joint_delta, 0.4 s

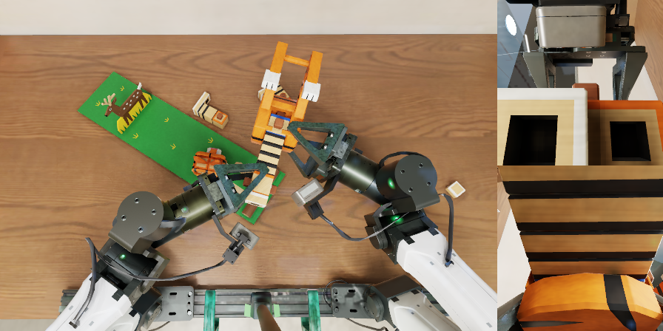R joints 20 64 27 44 -42 -89, 279 -42 314, 50 86 9, -11 -4 99, 73. L joints -34 46 25 21 29 96, 212 14 310, 46 -89 1, 11 5 -99, 63. Camera 65 33 784, 33 -1 -95, -1 -100 0

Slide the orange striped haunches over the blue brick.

R536454473472527498459 L503501504494483497459
